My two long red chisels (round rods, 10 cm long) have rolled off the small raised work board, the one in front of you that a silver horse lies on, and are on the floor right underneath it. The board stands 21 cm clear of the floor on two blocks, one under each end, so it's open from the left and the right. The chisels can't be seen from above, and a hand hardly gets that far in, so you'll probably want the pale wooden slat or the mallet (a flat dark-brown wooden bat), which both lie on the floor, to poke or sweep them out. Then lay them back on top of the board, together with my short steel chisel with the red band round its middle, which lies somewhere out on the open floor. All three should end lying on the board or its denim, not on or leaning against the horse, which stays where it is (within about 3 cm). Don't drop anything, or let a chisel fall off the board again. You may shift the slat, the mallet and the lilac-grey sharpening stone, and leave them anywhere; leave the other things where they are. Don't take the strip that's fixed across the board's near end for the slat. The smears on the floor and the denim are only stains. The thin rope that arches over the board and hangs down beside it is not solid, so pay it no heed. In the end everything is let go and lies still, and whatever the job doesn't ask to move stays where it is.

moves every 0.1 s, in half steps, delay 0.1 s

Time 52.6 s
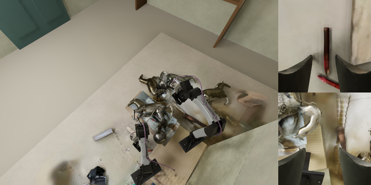C562 R584768376474590535573494568060 L506876302475594524569500572041

L501516491495502497460
L502514494495502497460
L501514491495502497478
L502512494495502497490
L504512490494502498490
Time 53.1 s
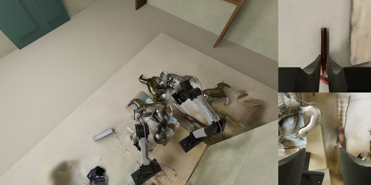C562 R584768376474590535573494568060 L506876303475593525569499572010

L504512490494502498490
L498464496
L492416502496500500490
L488370516
L482350539515502502490
L481350540516496501490
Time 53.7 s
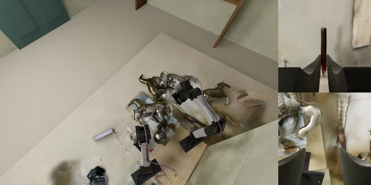C562 R584768376474590535573494568060 L507866299476595518569504572010

L481354533514488500490
L482356539515484498490
L484352551520480499490
L482348562524476499490
L480342561527474498490
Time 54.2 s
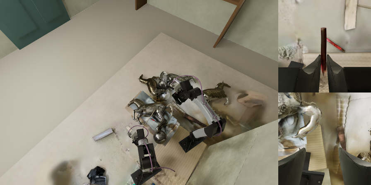C562 R584768376474590535573494568060 L506834300476596517564503577010

L480342554524474499490
L482340550523474498490
L495352556517474499490
L509362560513474499490
L530386583515478498490
